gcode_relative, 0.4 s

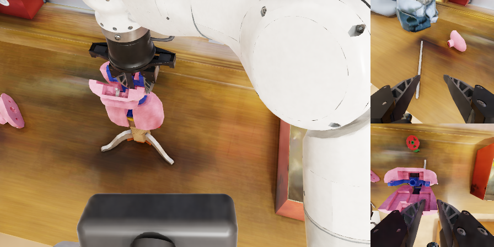R 377 76 312, -4 -1 -100, -17 -99 1, 28. L 280 546 67, 67 12 -74, 27 -96 9, 56. Camera 0 -25 854, 49 2 -87, 2 -100 -1

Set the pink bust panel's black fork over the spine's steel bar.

T1 G91 G1 X0.0 Y0.0 Z0.0 A0.0 B0.0 C0.0 S0.0
T2 G91 G1 X-1.9 Y19.5 Z-10.1 A3.1 B-0.6 C1.5 S55.3
